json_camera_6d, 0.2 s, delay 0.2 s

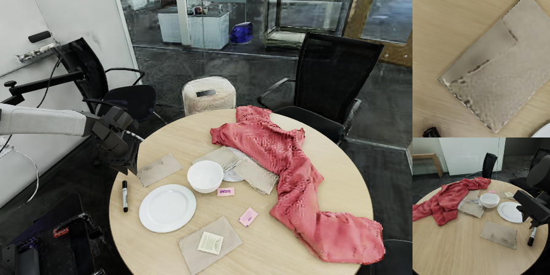R -267 124 836, 23 50 83, 97 -2 -26, 34. Camera 689, -8 -77 -63
{"arm": {"position": [-0.267, 0.124, 0.836], "rotation": [0.115, -0.863, 0.491, 0.966, -0.019, -0.260], "gripper": 0.034}}

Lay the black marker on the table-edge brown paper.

{"arm": {"position": [-0.292, 0.166, 0.784], "rotation": [-0.305, -0.757, 0.577, 0.946, -0.309, 0.095], "gripper": 0.042}}
